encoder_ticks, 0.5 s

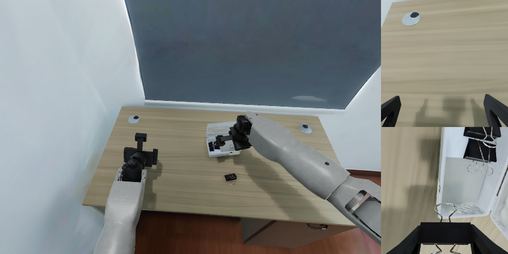R joints -38 -30 55 77 44 -24 73, 651 -153 110, 20 -2 -98, 96 20 19, 49. L joints -5 8 -1 -97 0 40 0, 607 272 125, 80 6 -60, -2 -99 -13, 89. Torso joints -205. Base. Camera 158 62 841, 63 0 -77, 0 -100 0
1612,1707,2670,2919,2546,1773,2874,49,1994,2135,2038,939,2050,2499,2043,89,-205,0,0,2048

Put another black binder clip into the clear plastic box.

1605,1754,2667,2878,2563,1728,2839,39,1994,2135,2038,939,2050,2499,2043,89,-205,0,0,2048
